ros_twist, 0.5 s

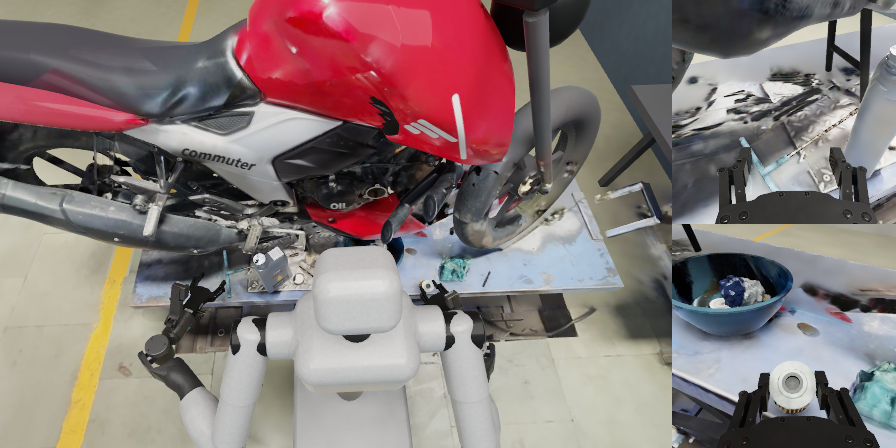R 249 -283 74, 90 36 -26, 40 -91 11, 42. L 257 443 189, 90 -34 -28, -36 -93 -3, 72. Camera -188 28 1308, 50 0 -87, -3 -100 -2

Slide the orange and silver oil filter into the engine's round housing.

right_twist: {linear: {x: 0.071, y: 0.154, z: 0.108}, angular: {x: -0.10, y: -0.42, z: 0.04}}
right_gripper: {position: 0.028}
left_twist: {linear: {x: 0.000, y: 0.000, z: 0.000}, angular: {x: 0.00, y: 0.00, z: 0.00}}
left_gripper: {position: 0.072}
